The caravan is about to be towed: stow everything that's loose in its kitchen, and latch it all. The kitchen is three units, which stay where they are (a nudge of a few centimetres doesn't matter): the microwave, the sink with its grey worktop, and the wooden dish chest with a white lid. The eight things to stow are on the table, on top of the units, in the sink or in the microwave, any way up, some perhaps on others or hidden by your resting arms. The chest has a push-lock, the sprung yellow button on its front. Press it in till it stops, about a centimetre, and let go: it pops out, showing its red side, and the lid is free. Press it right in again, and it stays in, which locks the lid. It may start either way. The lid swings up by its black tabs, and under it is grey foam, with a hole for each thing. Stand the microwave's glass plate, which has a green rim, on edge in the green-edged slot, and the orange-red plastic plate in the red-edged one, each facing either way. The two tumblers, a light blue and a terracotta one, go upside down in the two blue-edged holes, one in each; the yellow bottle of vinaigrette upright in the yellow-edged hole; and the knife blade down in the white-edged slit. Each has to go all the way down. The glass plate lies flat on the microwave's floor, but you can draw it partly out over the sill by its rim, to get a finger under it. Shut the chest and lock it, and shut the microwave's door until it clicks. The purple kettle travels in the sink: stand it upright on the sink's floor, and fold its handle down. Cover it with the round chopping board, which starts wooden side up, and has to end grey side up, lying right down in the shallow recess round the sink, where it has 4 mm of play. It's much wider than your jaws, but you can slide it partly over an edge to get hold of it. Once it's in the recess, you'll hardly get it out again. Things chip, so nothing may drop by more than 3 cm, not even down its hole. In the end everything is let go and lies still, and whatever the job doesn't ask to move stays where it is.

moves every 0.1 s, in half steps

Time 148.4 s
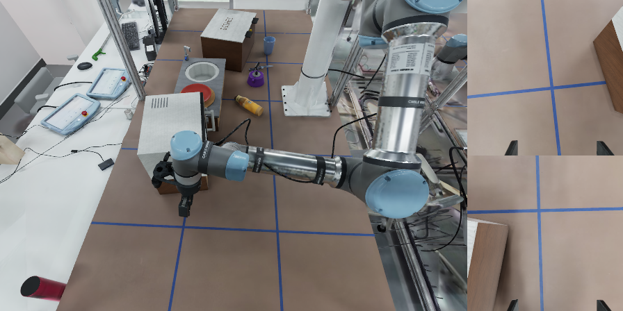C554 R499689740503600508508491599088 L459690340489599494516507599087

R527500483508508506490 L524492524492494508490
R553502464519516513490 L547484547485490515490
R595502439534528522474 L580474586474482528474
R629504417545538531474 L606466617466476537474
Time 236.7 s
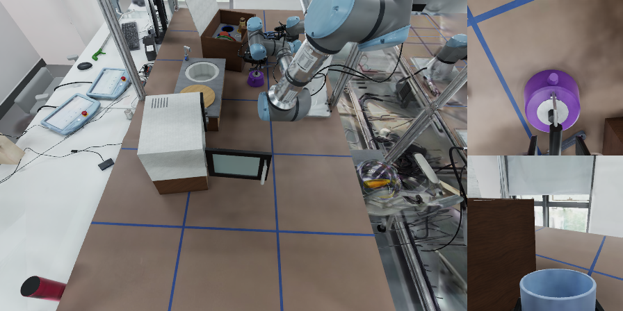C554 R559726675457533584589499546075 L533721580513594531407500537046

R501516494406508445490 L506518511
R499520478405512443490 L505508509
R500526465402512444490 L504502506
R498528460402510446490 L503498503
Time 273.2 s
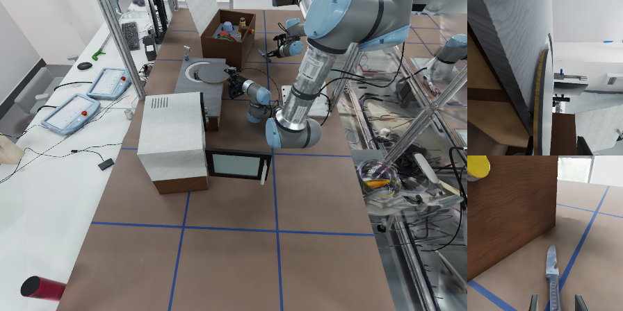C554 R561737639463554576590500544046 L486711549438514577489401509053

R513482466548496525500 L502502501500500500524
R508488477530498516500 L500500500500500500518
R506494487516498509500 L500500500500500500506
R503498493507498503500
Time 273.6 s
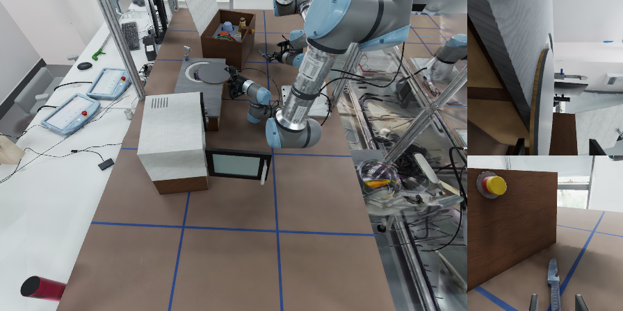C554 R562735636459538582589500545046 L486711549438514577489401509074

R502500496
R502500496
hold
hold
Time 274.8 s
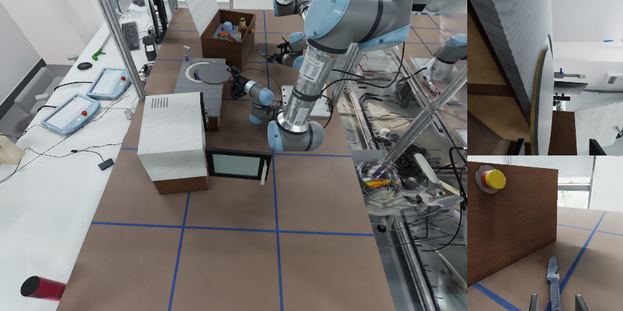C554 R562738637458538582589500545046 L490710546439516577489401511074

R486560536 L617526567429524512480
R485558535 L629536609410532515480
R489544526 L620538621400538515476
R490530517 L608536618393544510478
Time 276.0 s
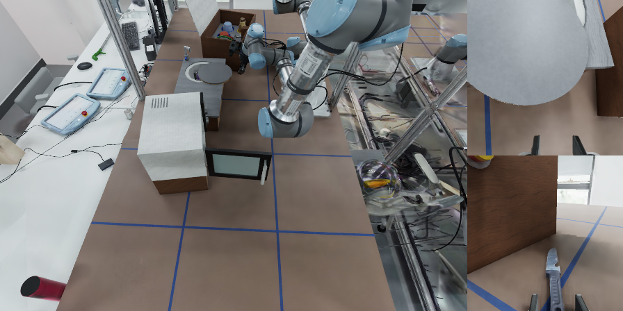C554 R560747642458537583589500545046 L506713559482594530521474594040

L446456419425532462500
L453462429438526468500
L468470453458518477500
L481480470473510486500
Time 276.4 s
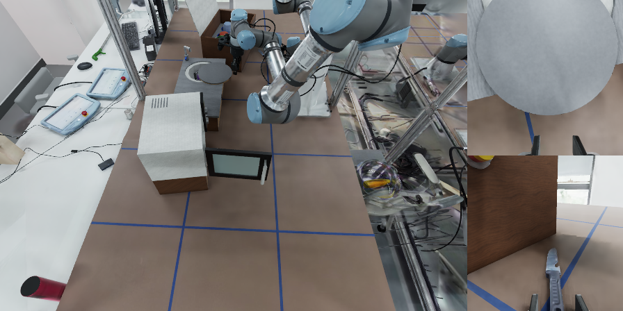C554 R560747642458537583589500545046 L501709550497600504530497595040

L488488484486506492500
L492494492493502497500
L495498496
hold
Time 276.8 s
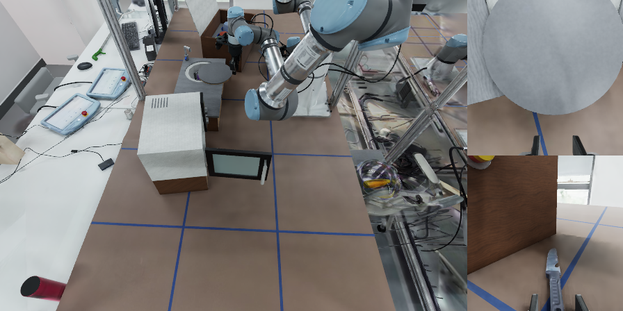C554 R560747642458537583589500545046 L500708549500600500531500595040

hold
hold
hold
hold
R500500500500500500460 L497522503
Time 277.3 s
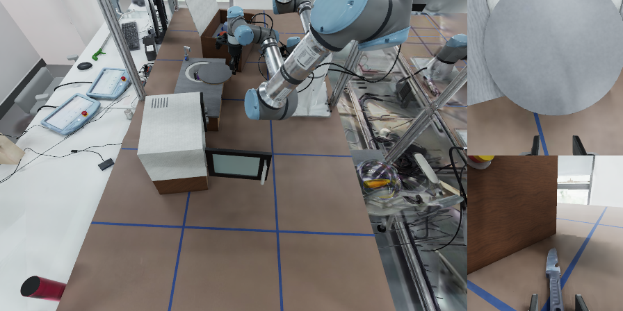C554 R560747642458537583589500545046 L500708549500600499531501595040

R500500500500500500460 L492544503
R500500500500500500460 L489556504
L488562501
R500500500500500500465 L484552502
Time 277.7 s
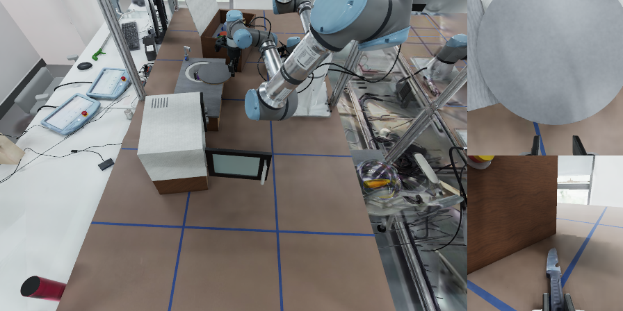C554 R560747642458537583589500545020 L498713549499600500531500595040

R500500500500500500479 L479538504
R500500500500500500481 L470524509
R500500500500500500481 L459512513
R500500500500500500481 L451504518
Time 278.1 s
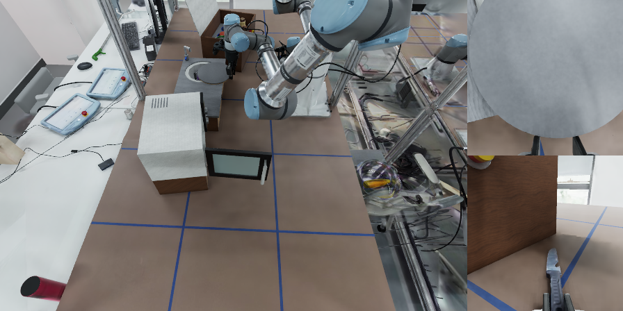C554 R560747642458537583589500545020 L495717550499600500531501595040

L445500520
L444500519
L443500521
L443500521
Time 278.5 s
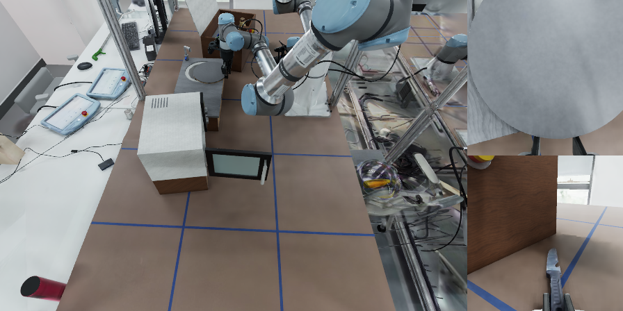C554 R560747642458537583589500545020 L488717552499600500531501595040

L444500519
L451498518
L459498515
L467498511
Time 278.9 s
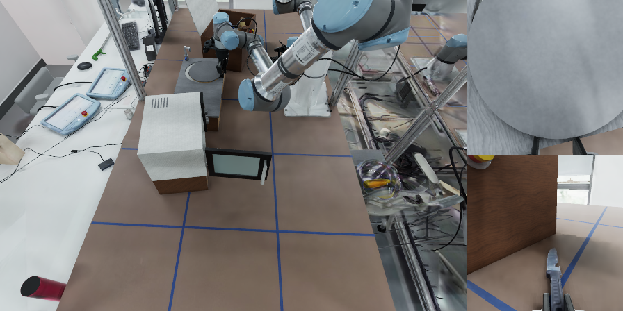C554 R560747642458537583589500545020 L482717554499600500531501595040

L471498511
L474500510
L474500510
L474500510
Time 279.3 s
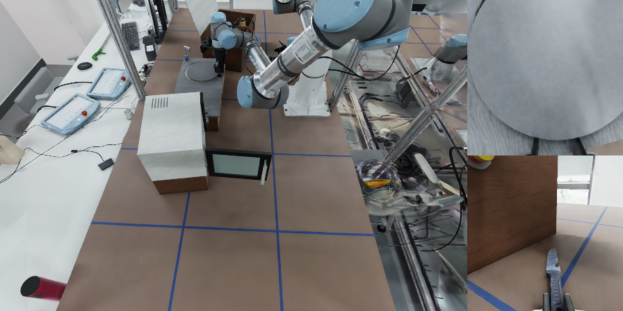C554 R560747641458537583589500545020 L478717556499600500531501595040

L474500510
L482500507
L487500505
L492498503
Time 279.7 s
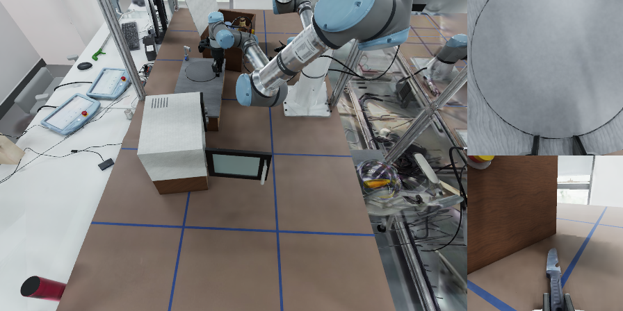C554 R560747641458537583589500545020 L476717556499600500531501595040

L497498503
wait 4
R500478500 L506474496
R500454500 L511448494
R500422500500498496490 L502424481502498501500
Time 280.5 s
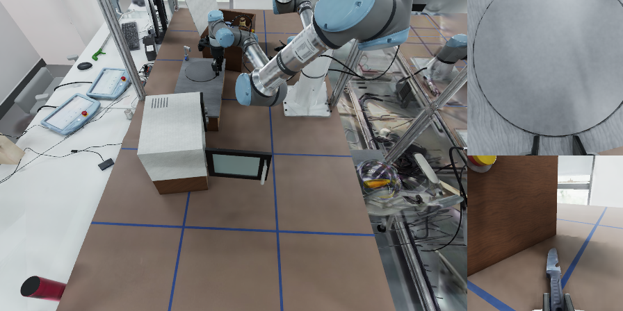C554 R560744641458538583589500545020 L476714557499600500531500595040

R498398504501498492490 L488412468504496502500
R494370508502494470490 L455402443505492502492
R490350513505490450490 L427394422509488504492
R485324520506484426490 L400382404511484505486
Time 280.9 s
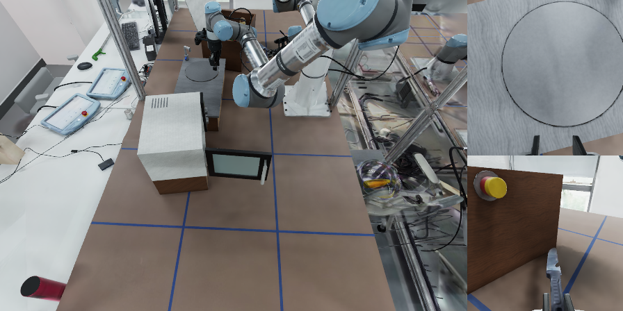C554 R560730641461541582588490547020 L471702552498600502529498596037

R481306524508480407490 L384374392513482506486
R479292528507476396490 L374368383515480506487
R478284530507476390490 L370364379515478506489
R477280532507474385490 L368362378516478507487
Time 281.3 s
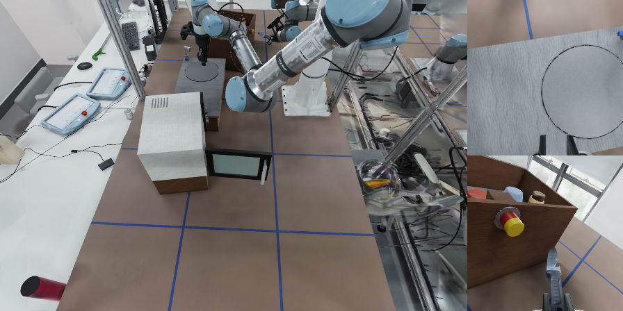C554 R557706644473552581572455553020 L457686539495600508521493597024

R477278532506472382490 L366362377516478507489
R468286534504466382490 L368362374516478507487
R460294537500460380490 L369362370516478507488
R445318539496450385490 L381364358518476508487
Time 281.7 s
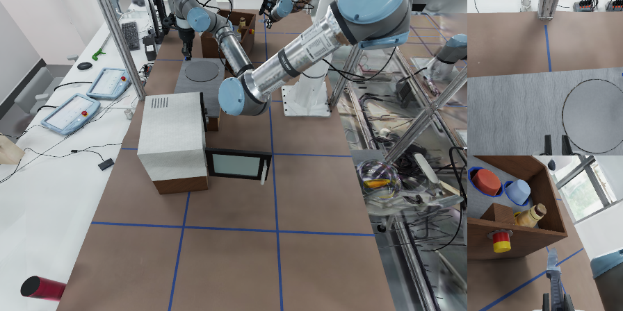C554 R553680647490559580535427558020 L440669524491599515513487598013

R431338542491442387490 L393368346520474509488
R414370545482432392490 L416378329525472509489
R402396549475424397490 L437386315527472508491
R386428550467416402490 L465402301529472508495
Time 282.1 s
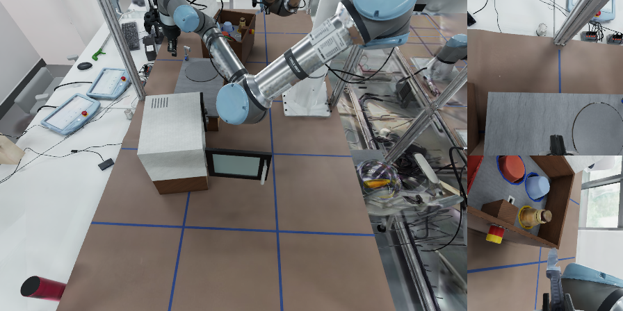C554 R545665652499565576488425565020 L429654505485596523502477597002

R372454553460410408490 L489414292530470507500
R358476553452404411490 L516430286532470507500
R348494557446400415490 L536444284533472506500
R340504561441396415490 L552454283533472506500
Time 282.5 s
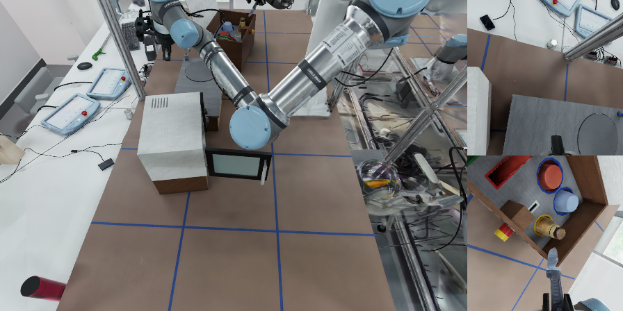C554 R532661656501576564446446565020 L429644480479592533492465593000

R333512562437394415490 L563460283533472506500
R340520561438398422490 L570464282533472506500
R347526559438402427490 L574466283533472506500
R371552550448418440490 L576468284533472506500
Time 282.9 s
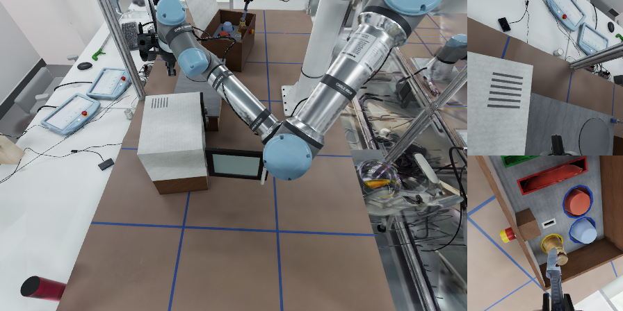C554 R517663661506587549416478549020 L436640454472586543482452586000

R396574542456432452490 L576468284533474506500
R430590530469452467490 L578472283533474506500
R461596520482472481490 L580476284533474506500
R482574512491486490490 L587488287533474506500
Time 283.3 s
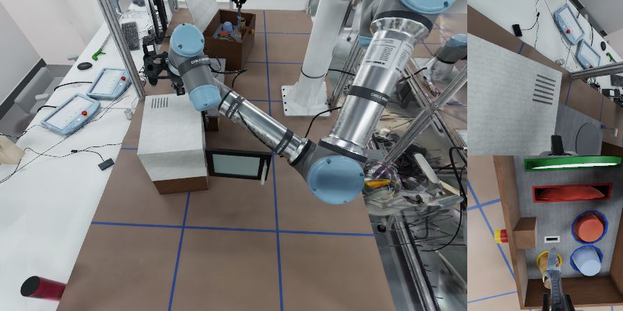C554 R507673665510592537405499530020 L445636428465579551475440576000

R492550508495494496490 L595502290533472506500
R498530504 L607524298531472505500
R499516502 L618544307531472505500
R502508501 L630568324529474504500
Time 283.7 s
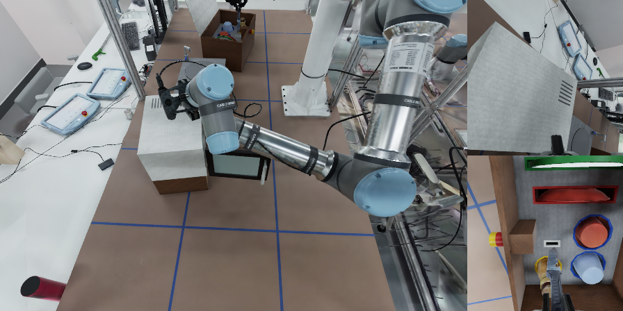C554 R506677665511593536404500528020 L456637404457571556469430564000

R502506501 L637588338527476503500
L645608359523478503500
L649624376521480503500
L651634390519480502500
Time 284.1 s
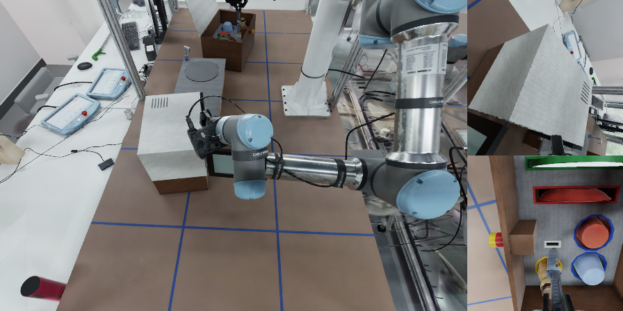C554 R507678666511593536404500528020 L473649386450564559465424554000

L654642399517482501500
L648642408514482502500
L645638413514484502500
L624620426513486501500
